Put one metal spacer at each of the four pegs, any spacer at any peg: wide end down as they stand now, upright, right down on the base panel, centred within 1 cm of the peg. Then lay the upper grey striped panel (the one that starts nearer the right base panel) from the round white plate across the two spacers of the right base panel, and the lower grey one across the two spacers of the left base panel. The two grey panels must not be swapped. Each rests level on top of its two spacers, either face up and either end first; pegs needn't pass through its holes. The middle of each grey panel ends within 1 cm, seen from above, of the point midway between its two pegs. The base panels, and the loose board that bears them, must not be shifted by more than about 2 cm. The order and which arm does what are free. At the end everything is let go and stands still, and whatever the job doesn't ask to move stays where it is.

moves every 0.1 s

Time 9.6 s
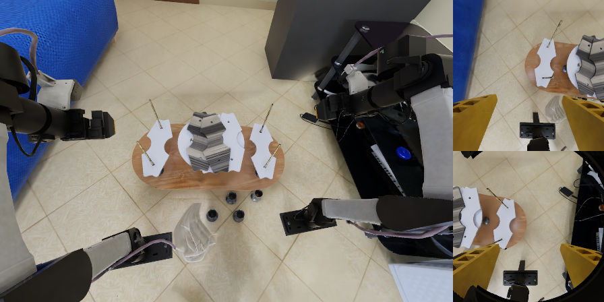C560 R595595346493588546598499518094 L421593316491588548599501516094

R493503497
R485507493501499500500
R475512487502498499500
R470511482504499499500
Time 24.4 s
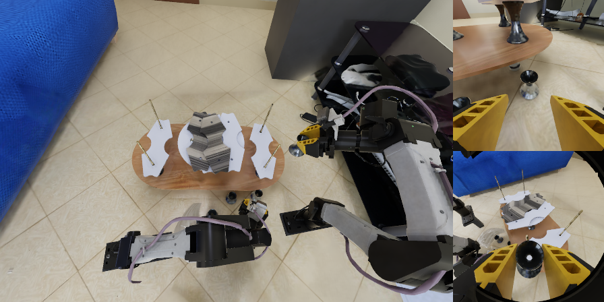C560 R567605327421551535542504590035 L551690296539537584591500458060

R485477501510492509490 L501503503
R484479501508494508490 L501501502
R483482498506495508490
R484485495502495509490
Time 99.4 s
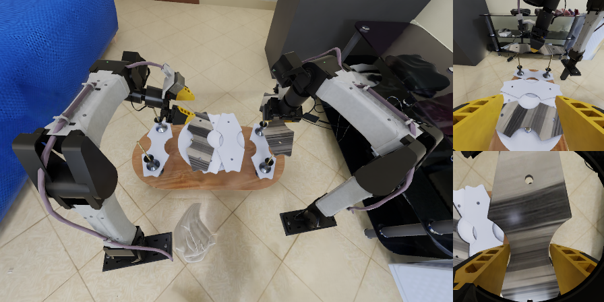C560 R557617355502596528600499498061 L484601350593536511512499401074

R503503498
R502500498
R502499498
R502500499
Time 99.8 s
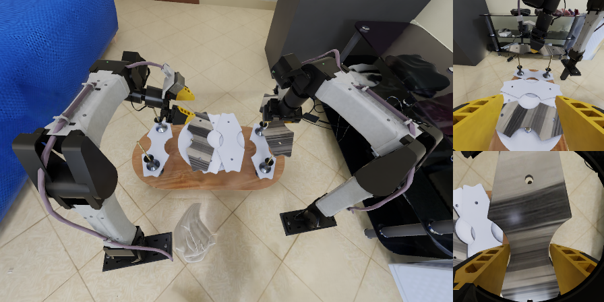C560 R557618354502596528600499498061 L484601350593536511512499401074

R502501499
R502503498
R502503498
R502504498
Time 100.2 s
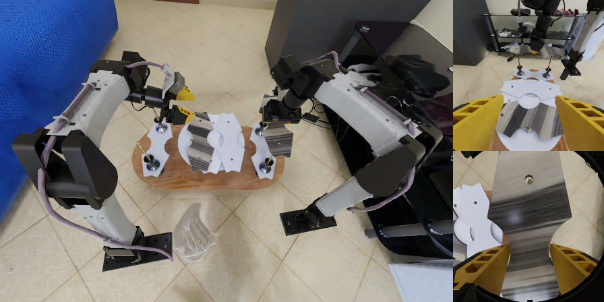C560 R557619355502596528600499498061 L484601350593536511512499401074

R502505499
R502505498
R502505498
R501502498
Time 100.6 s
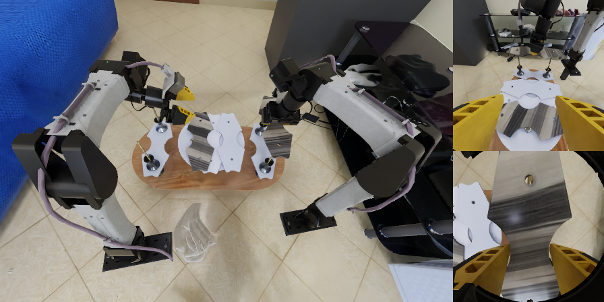C560 R557621355502596528600498498061 L484601350593536511512499401074

R502500498
R501499499
R501499499
R501499499
R501499499
R502499498
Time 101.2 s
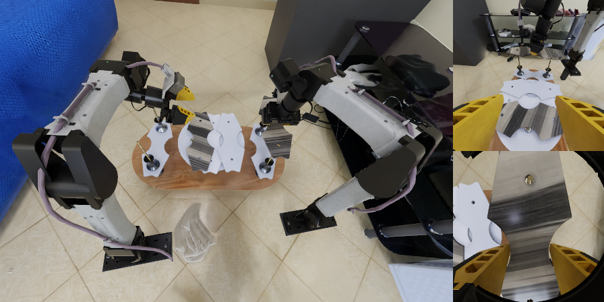C560 R557621354502596529600499498061 L484601350593536511512499401074

hold
hold
hold
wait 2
R499504500 L500501501498498502500
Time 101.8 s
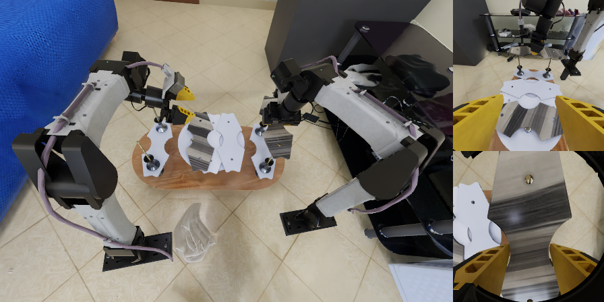C560 R558621354502596529600499498061 L484601350593536511512499401074

R499508500 L499502501497497503500
R500517499 L498505503492492507500
R501524499 L497507504490488510500
R501530498 L497509504487484512500
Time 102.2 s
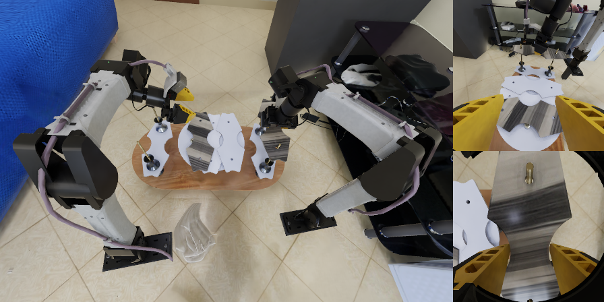C560 R558627355501595530600499498061 L484603353590542514519493402074

R501533498 L497509501485481513500
R501534497 L497509499485479514500
R502534497 L496510499485477514500
R502532497 L496512499485476514500
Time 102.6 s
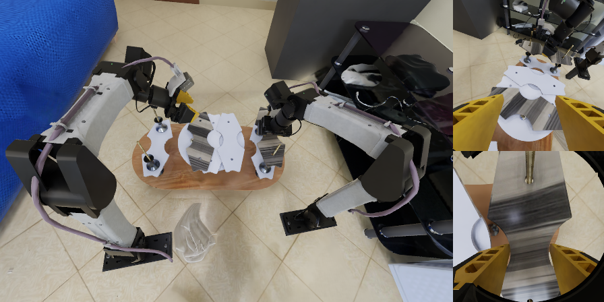C560 R558639354501595530600500498061 L484606354580555523537484408074

R502531497 L495514499486475513500
R501526497 L495515499486475513500
R501523497 L494516499487474513500
R501517498 L494515499488474513500
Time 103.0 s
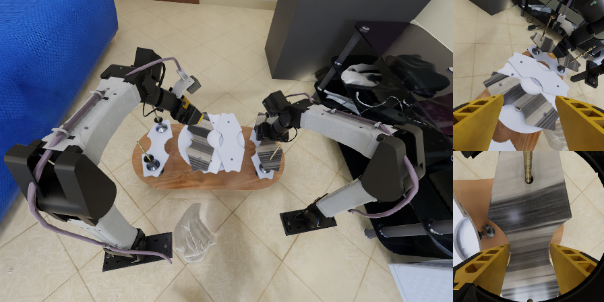C560 R558647354501595531600500498061 L485612354567568529557477421074

R501514499 L493515498489473513500
R501511499 L493515498490473513500
R500509499 L492515498491473513500
R500508499 L492515498492472513500
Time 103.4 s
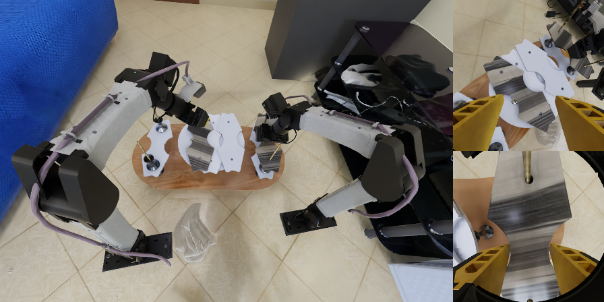C560 R558648354500595531600500498061 L486617353551579533575476439074

R500507499 L491516498493472513500
R500507499498500499516 L490518496493471513500
R500507499498500499516 L489519496493471513500
R500502499498500499514 L489521495493471513500
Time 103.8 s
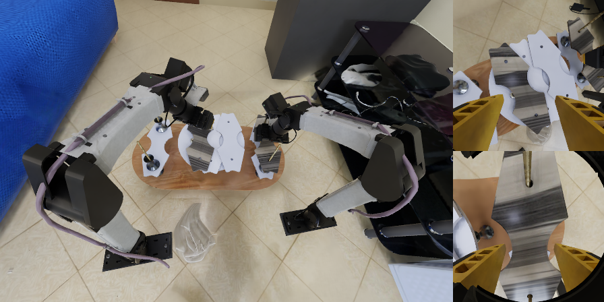C560 R558648354500595531600500498075 L487622352534587536590481460074

R500497499 L489524494492471513500
R499483499500498500500 L489528494492471513500
R497468501502496502500 L488532495491470514500
R492456504506490507500 L488532495493471514500
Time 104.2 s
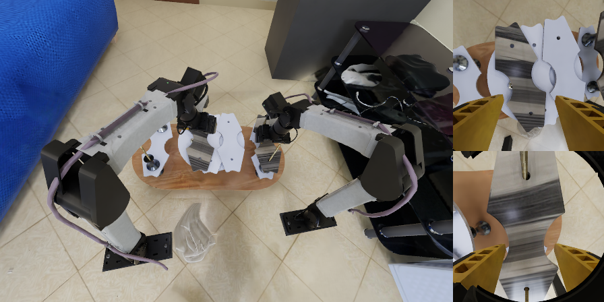C560 R559646352502596528600498500075 L488629349517593533598488484074

R488448505510485511500 L489528496495471514500
R483449503512481513500 L489519499498476512500
R478453502511477513500 L489513500499480510500
R474459502510475513500 L490505505502486507500
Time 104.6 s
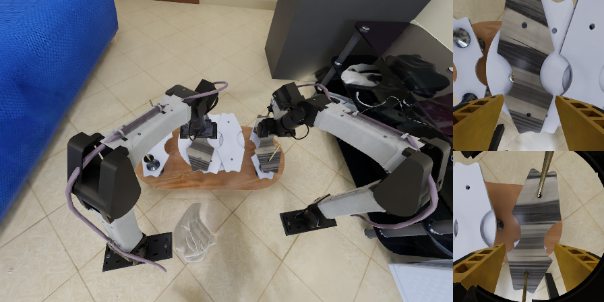C560 R556634353488592536598506517075 L487636346502596527600497504074

R471461503511474514500 L492500506504491505500
R469462503511474514500 L493498505504495504500
R468462501511473514500 L494499504503496504500
R467462501511473514500 L495499504503497504500
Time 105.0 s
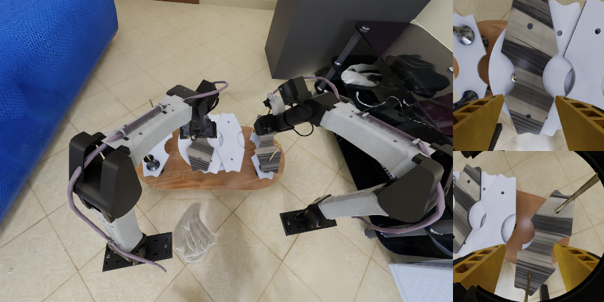C560 R549628354470587539591514540075 L486636346499596528600498508074

R467462501512473514500 L495498504503498504500
R467461500513473515500 L496499504502498503500
R467461499513473515500 L497499503
R468461497512473515500 L499499502
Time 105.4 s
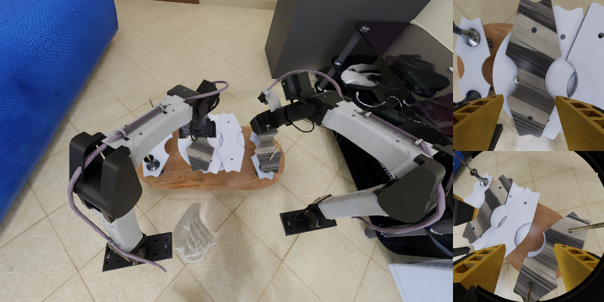C560 R541622355451579537577518562075 L485636347496595530599501510074

R467460497512473515500
R467462496512472515500
R467465496512472515500
R467470496511472514500
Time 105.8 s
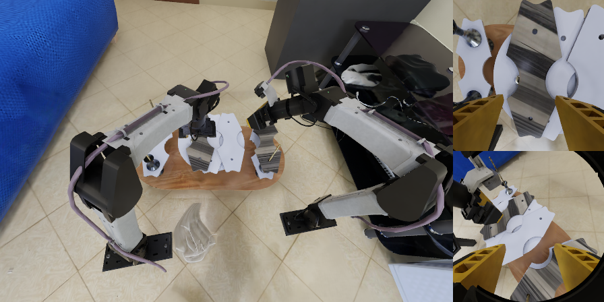C560 R533614355434568532557518580075 L485636347496595530599501510074

R468472495511472514500
R469471494511473514500
R470470493512473515500
R470470493512473515500
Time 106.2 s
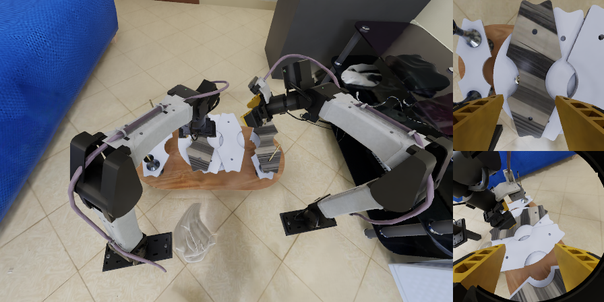C560 R525609355421558521535513593075 L485636347496595530599501510074

R473472492510475514500
R478475492508479512500
R481477492508482511500
R482478492507484510500
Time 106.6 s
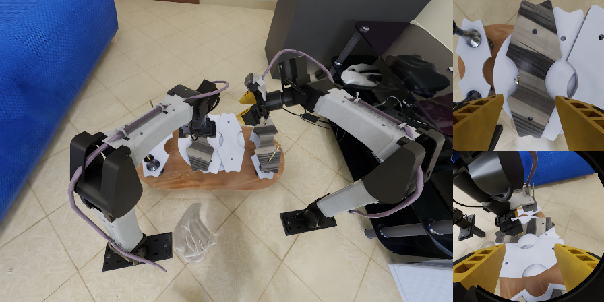C560 R520606355414550511517508598075 L485636347496595530599501510074

R484479493506485510500
R485481493506487509500
R486482494505488508500
R487482494505488508500
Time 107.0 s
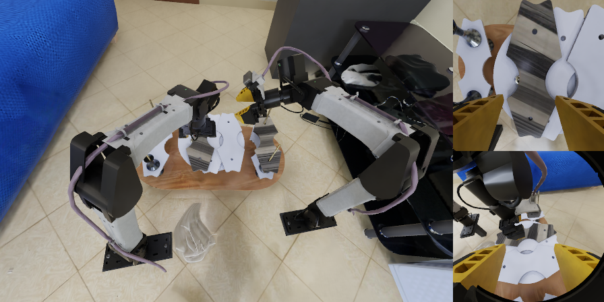C560 R517603355411545506508504600075 L485636347496595530599501510074

R486482493504488508500
R489485492503490507500
R491486493502492506500
R492486494501494505500
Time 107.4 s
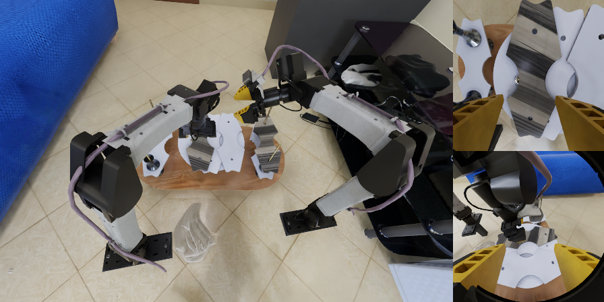C560 R516602354409542502503502600075 L485636347496595530599501510074

R492487494501495504500
R492488495501495504500
R493488495501495504500
R494491495500496503500
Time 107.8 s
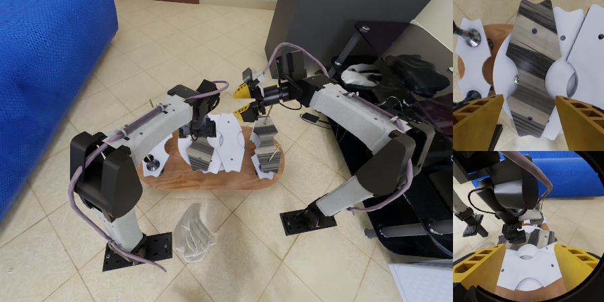C560 R515600354408540501501500600075 L485636347496595530599501510074

R495495495500497502500
R497498497
hold
hold
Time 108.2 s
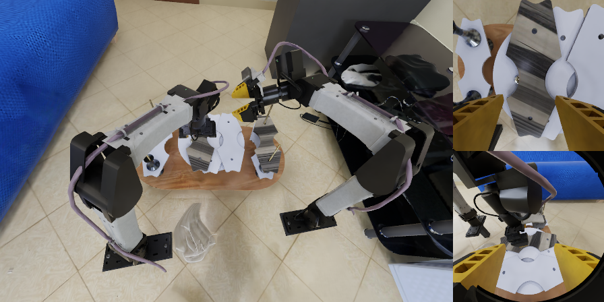C560 R514599353408539498499501600075 L485636347496595530599501510074

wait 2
L500504502500501500500
L500509505
L499518509501503499506
L499526513501504499506
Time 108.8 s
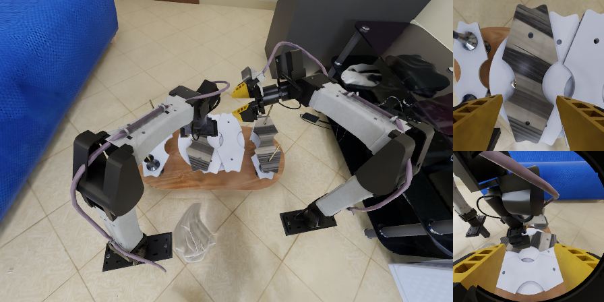C560 R514599353408539498498501600075 L487637350498594533600499509078

L496531507498504501500
L493535503496503502500
L491531501497502502500
L491526500497501501500
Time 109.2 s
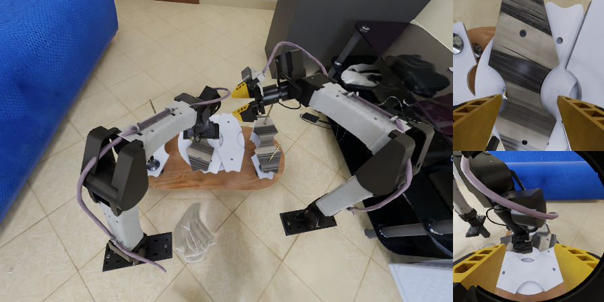C560 R514599353408539498498501600075 L488645352499595533600499505080

L491520499
L491518499
L491515498
L490513497
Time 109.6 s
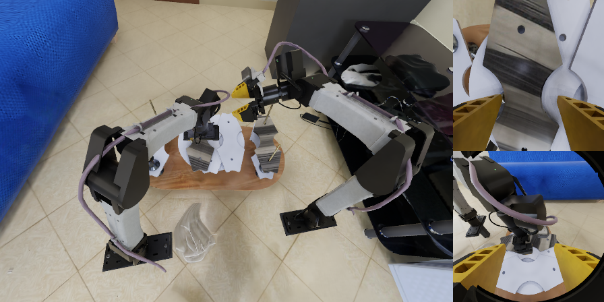C560 R514599353408539498498501600075 L488647352500595532600498505080

L490511498
L491510498
L491510498
L491510498
